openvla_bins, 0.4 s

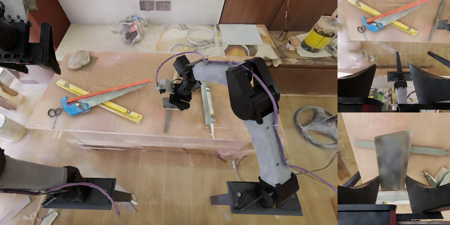R 61 -45 792, -36 45 81, 6 -86 51, 63. L -345 -120 426, 1 4 100, 100 3 -1, 87. Camera 759, -1 -49 -87

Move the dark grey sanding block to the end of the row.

210 147 116 125 165 192 66 128 128 128 128 128 128 255
